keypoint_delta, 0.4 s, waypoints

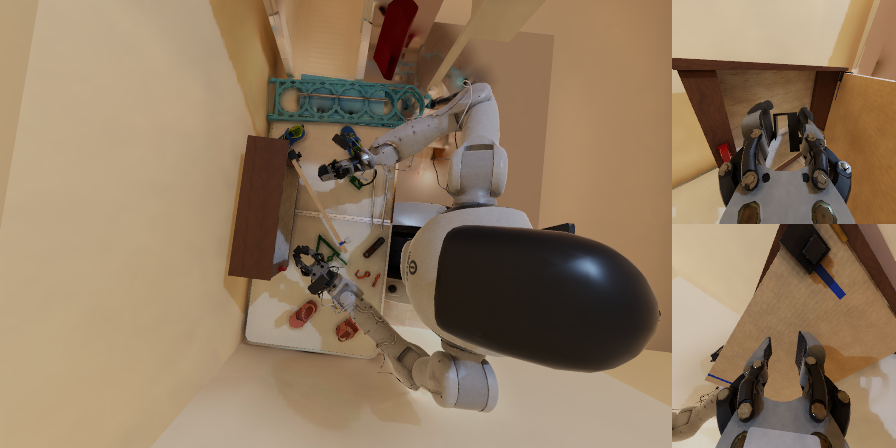R -51 928 207, -92 -12 -37, -32 77 54, 34. L -124 907 -60, -68 -30 67, 71 -6 70, 32. Camera 1189, 0 100 4, 100 0 0

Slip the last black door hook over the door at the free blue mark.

R510506482496507505504509487 L512489493503464479529460509
